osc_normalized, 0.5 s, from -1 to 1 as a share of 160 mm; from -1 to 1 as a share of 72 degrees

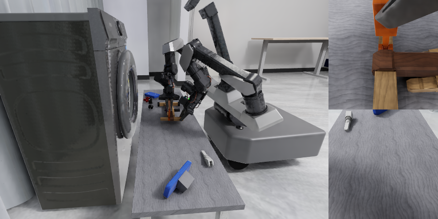R 301 83 384, 8 66 -75, 100 -9 3, 8. L 231 91 329, 51 -11 -85, -9 -99 7, 19. Camera 451 1023 770, -12 -92 -37, -99 13 -1

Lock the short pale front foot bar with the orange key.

[-0.003, -0.004, -0.050, -0.002, 0.003, 0.006, 1.00, 0.000, 0.000, 0.000, 0.000, 0.000, 0.000, 1.00]
